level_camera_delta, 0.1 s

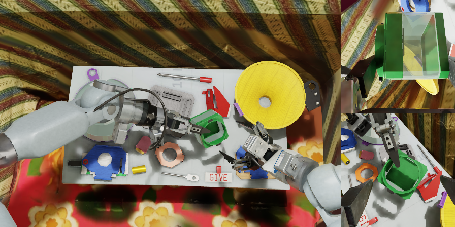R 151 1095 241, -61 61 50, 50 -19 85, 86. L 88 1168 284, 91 41 -11, -30 82 49, 74. Camera 1316, 0 96 27, 100 0 0

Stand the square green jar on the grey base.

R500500500500500500499 L488497511475516495484
